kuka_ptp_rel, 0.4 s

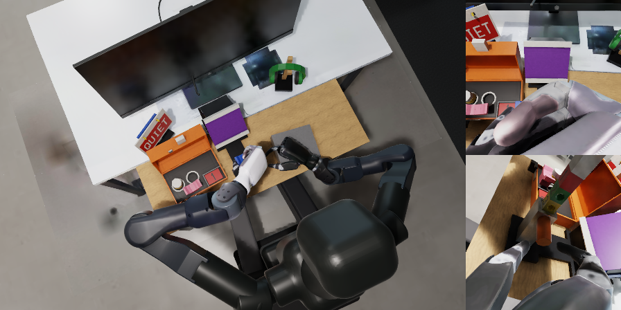R joints -32 -47 77 -22 1 10 -50, 348 -53 105, 23 87 -44, 87 2 50, 32, tips 16 92 171, 17 140 186, 0 92 117, -19 97 120, -36 104 117. L joints -87 51 -65 -44 41 0 -47, 367 33 297, 64 1 -76, 3 -100 1, 64, tips -6 80 166, -5 159 177, 10 97 113, 24 100 112, 41 104 109. Camera 177 167 1456, 18 -8 -98, -44 -90 0

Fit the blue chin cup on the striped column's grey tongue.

R: GRIP(39.0)
L: PTP_REL {A1 0.96, A2 -1.90, A3 -1.31, A4 -1.18, A5 2.01, A6 1.80, A7 -1.95}
L: GRIP(17.6)
